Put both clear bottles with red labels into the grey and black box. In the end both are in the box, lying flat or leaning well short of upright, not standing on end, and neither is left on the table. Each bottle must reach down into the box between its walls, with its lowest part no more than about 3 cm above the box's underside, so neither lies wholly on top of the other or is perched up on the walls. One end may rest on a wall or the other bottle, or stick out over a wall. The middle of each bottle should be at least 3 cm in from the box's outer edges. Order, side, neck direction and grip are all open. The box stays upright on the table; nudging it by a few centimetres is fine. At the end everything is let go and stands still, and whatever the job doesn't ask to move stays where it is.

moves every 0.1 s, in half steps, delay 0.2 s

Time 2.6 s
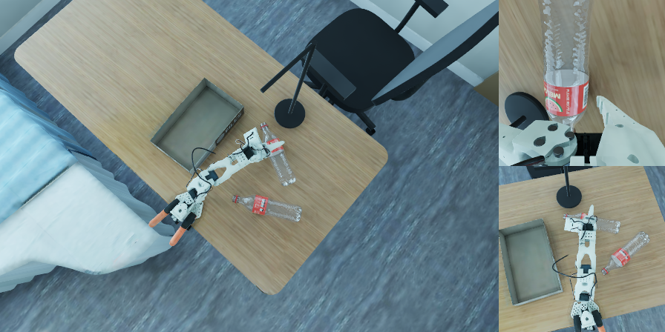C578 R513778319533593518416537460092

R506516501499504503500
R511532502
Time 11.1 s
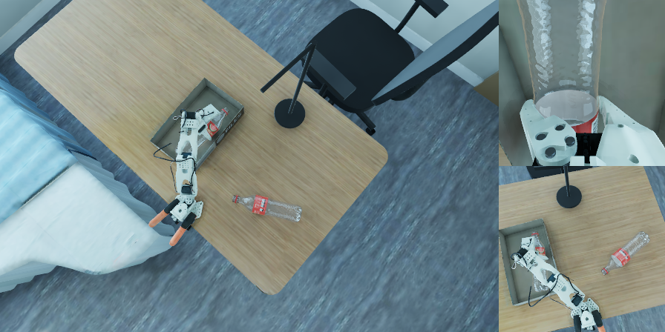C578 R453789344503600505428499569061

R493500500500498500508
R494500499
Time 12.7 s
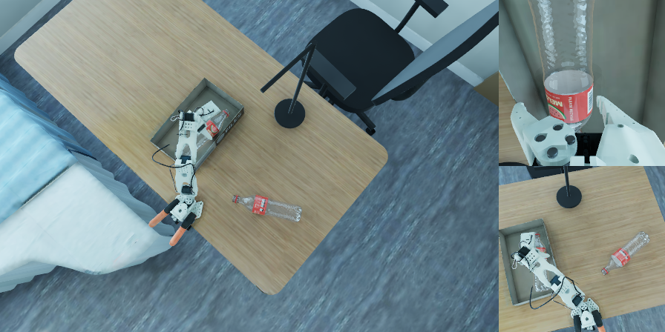C578 R454778344504599516431492572070

hold
hold
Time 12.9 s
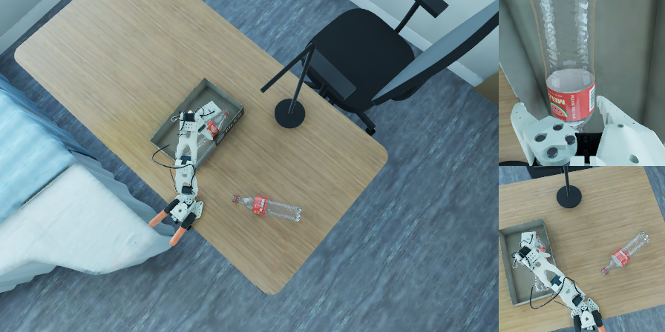C578 R455777343505599516431491572070

hold
R513496491497506499500
R526492485497510499500
R546486475502516499521
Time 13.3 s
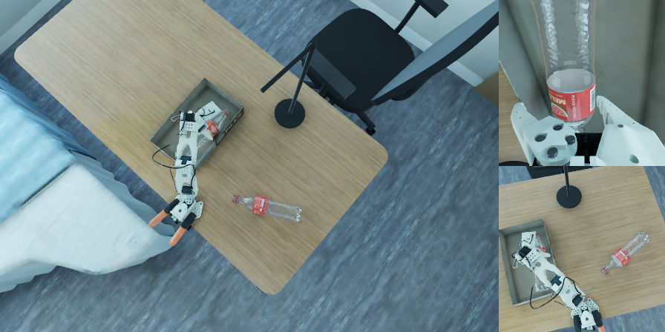C578 R455777343505599515432492573070

R558482467503518498521
R543488475502512499515
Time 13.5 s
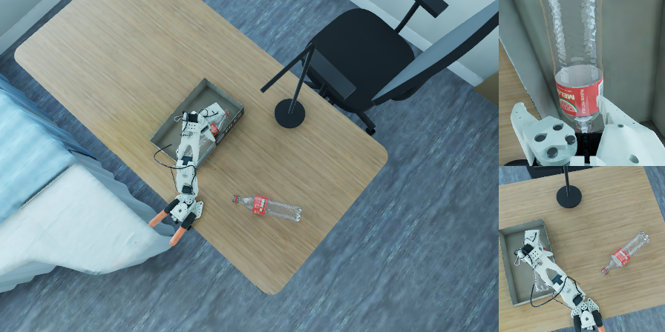C578 R459776341505599515436492577073

R541490474502512499505
R549490466502514496500
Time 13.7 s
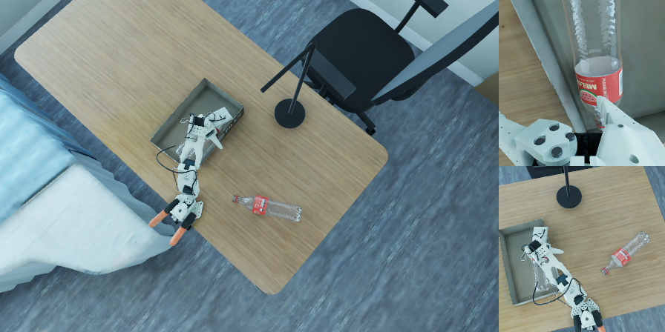C578 R464774338507599514442492581088

R561488458502518496500
R558492457502518496500
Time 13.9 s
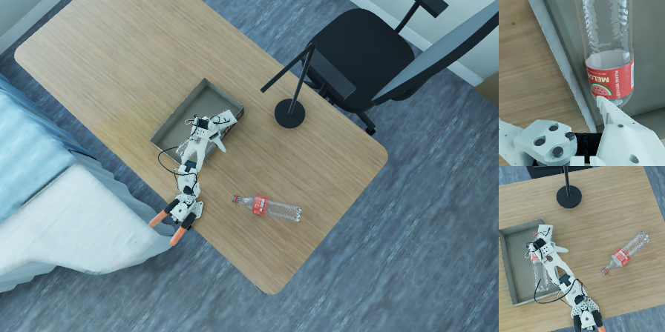C578 R469773335508599514446492584090

R559494455502520496500
R556494454504520495500
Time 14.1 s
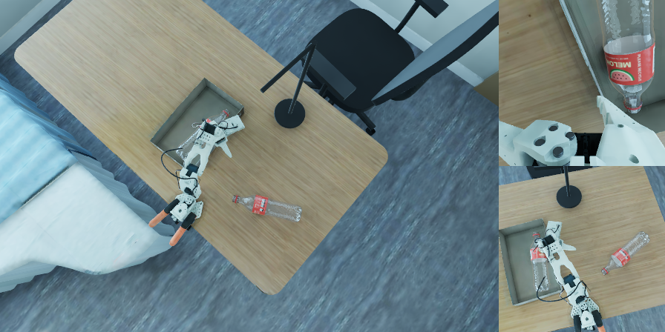C578 R475772331510598514452492587091

R556496454503520493500
R552496452503518493500
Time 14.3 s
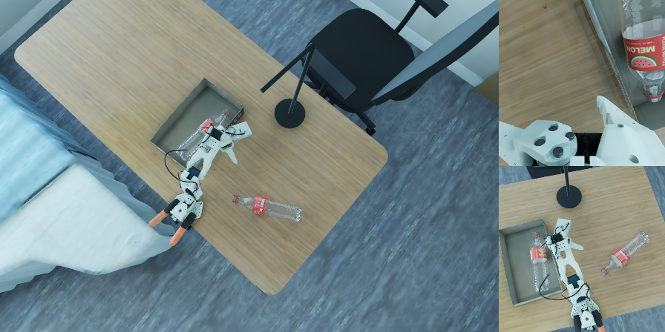C578 R481772326513598514458492591091

R554496451503518493500
R552498449502520492500
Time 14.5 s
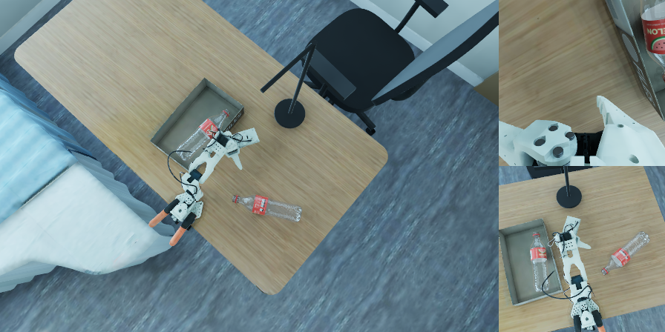C578 R487771321516598514465492593091

R552500449502520492500
R550500449502520492500
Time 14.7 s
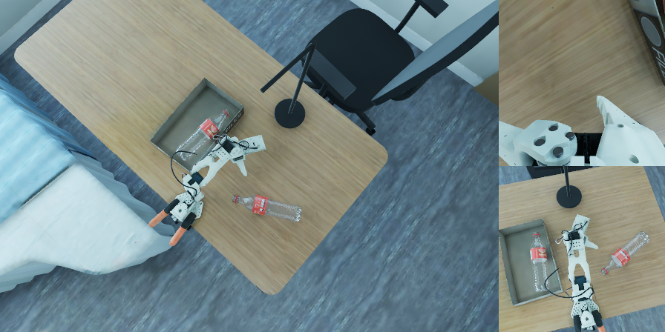C578 R492771316519597514472492596091

R548502447502520492500
R549502444500520490500
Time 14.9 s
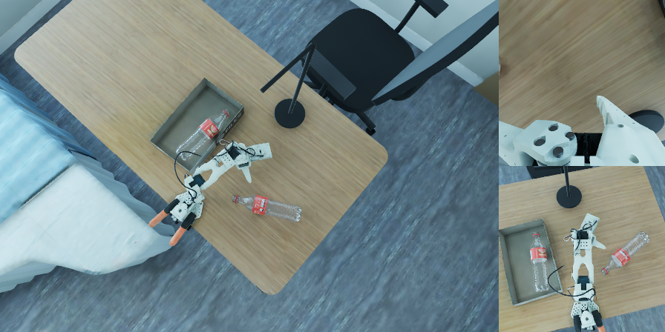C578 R497771311523597513479492598091

R547502445499518491500
R547504445499520491500
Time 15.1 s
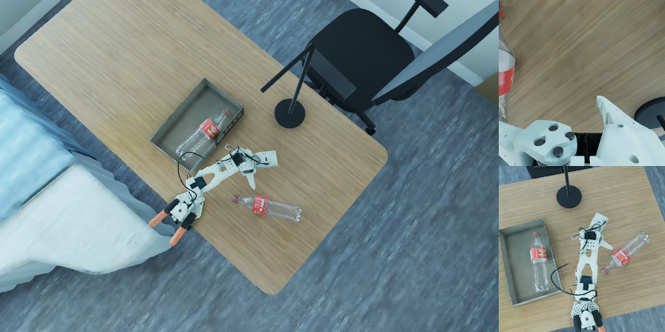C578 R502770305528595512487492599091

R548506443500520490500
R548504443501520487500
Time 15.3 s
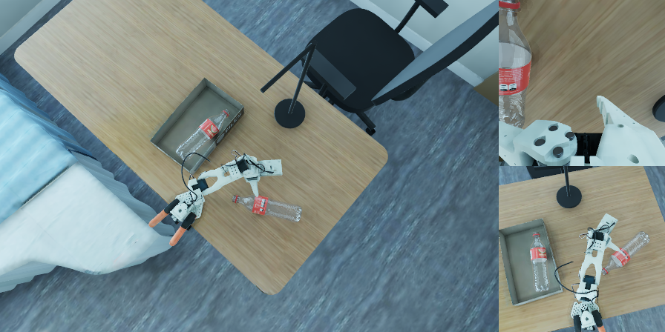C578 R507771299529595509494493600091

R545504445499520488500
R538504449500518490500
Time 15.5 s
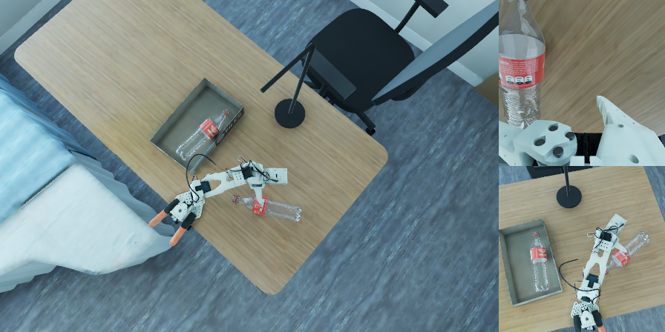C578 R511772293533594507502492600091

R532504458499514491500
R525504466499510491500
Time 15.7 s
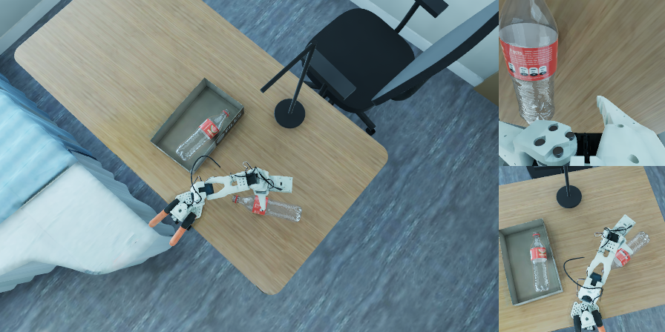C578 R516772288537593504509492599091

R522502472500508493500
R517502476499506496500
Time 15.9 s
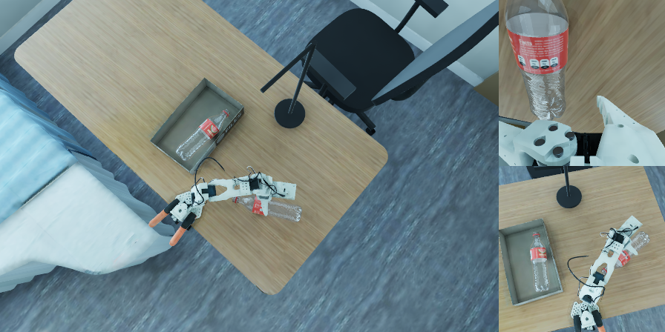C578 R518773284539592502514492599091

R514502481499504496500
R510502486
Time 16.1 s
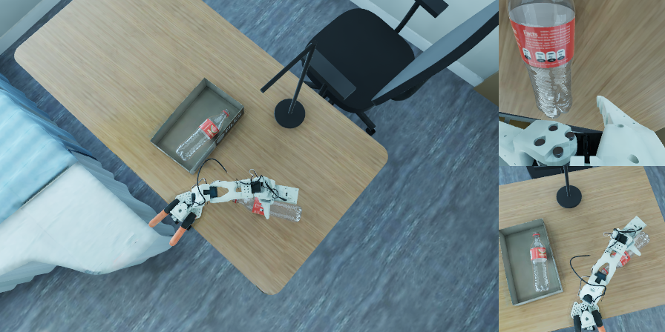C578 R520773281542591501518491598091

R509502489499502496500
R511500488
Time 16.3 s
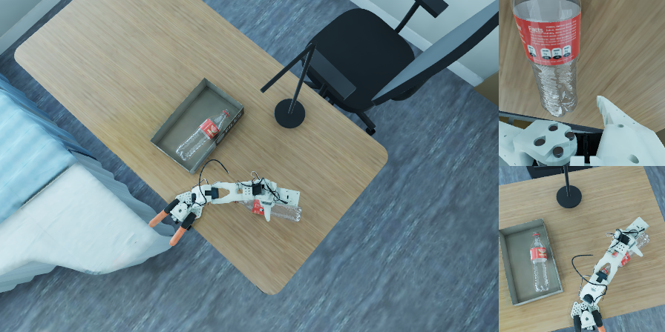C578 R521774279542591500519491598091

R509500489499502496500
R508502490
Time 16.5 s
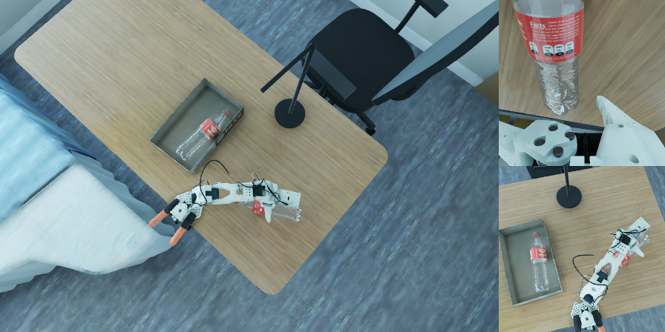C578 R522774278543590499521491597091

R506502491499502498500
R505500494
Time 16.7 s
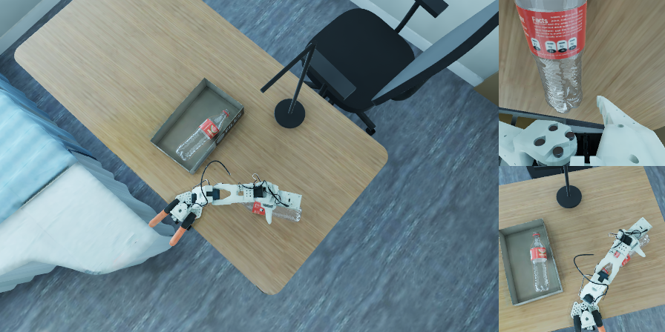C578 R523774277544590498522491597091

R504498499
hold
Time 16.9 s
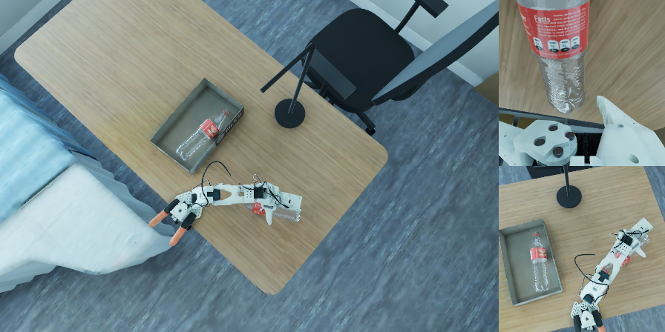C578 R523774276544590498523491597091

hold
hold
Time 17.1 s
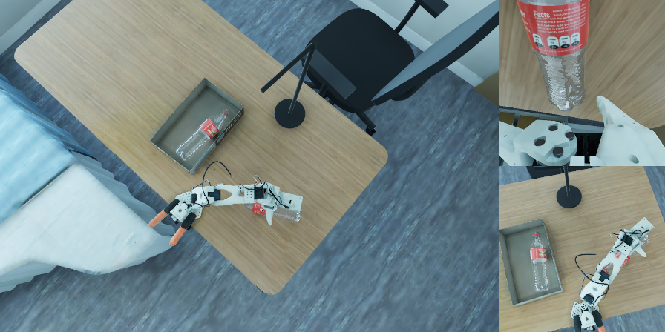C578 R524774276545589498523491597091

hold
R502516503
R503534505
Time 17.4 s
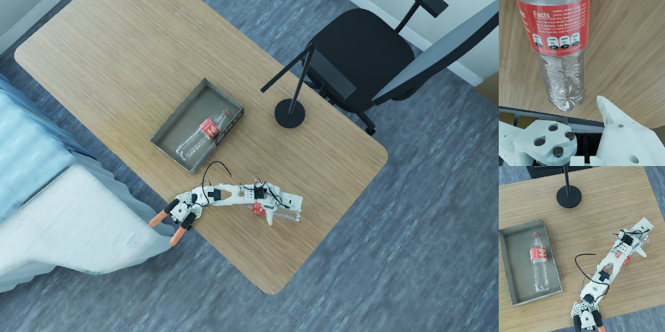C578 R524774276545589498523491597091

R501554504501498502500
R502564506
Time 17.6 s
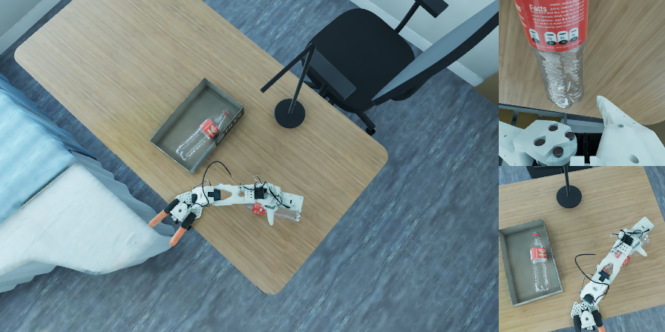C578 R525775276547588498522490597091

R496560505
R495548503500498500500
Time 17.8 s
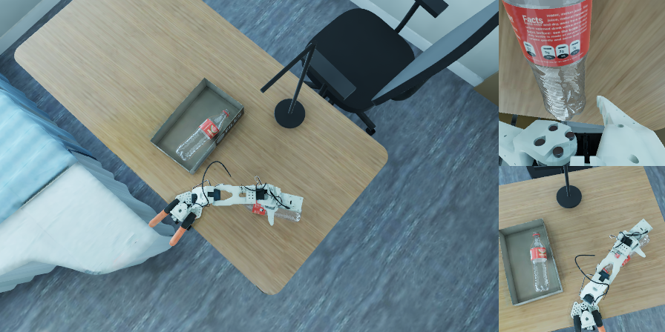C578 R526780276548588498522490597091

R495534503
R497522502
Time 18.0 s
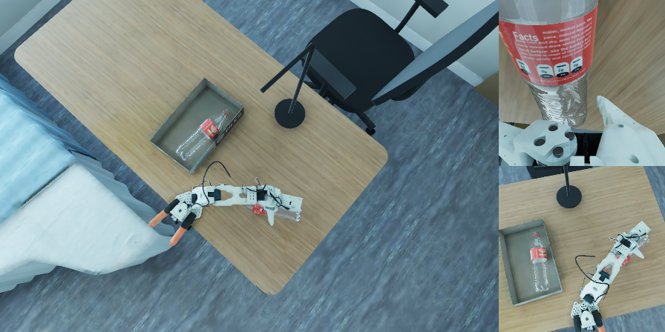C578 R526785276548588498522490597091

R497512502499498503460
R495508503499498503460
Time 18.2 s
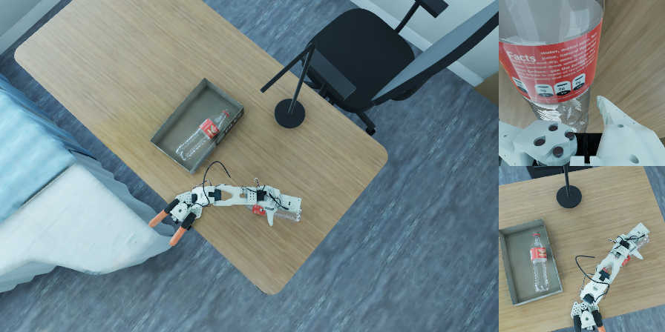C578 R526788276549587498522490597091

R498504504499498503460
R498504504499498503460
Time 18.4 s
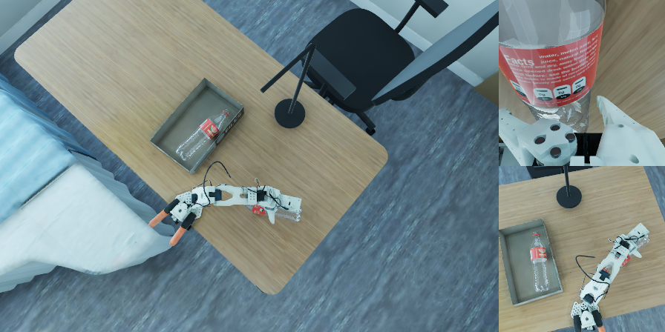C578 R526788276548587498522490597072

R497504502501500502460
R497506502501500502460
